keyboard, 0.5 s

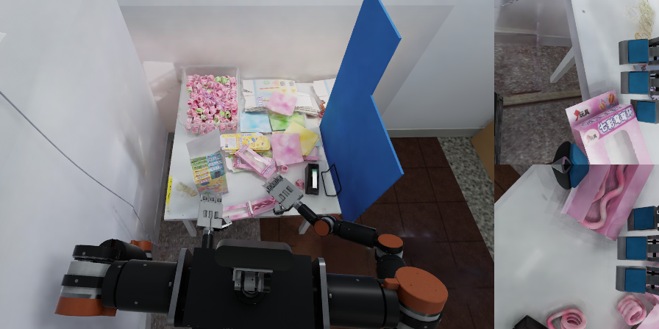R 163 1272 540, 18 97 14, 15 11 -98, 47, tips -99 -57 141, -113 -132 143, -76 -132 134, -49 -147 130. L -125 1271 450, -20 98 1, -46 -10 88, 55, tips -101 57 140, -114 138 143, -77 138 136, -47 148 130. Camera 1311, 1 86 50, 100 -2 0

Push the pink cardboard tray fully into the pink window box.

R> a2 f3 s1 x1 L> a1 f4 l2 x1
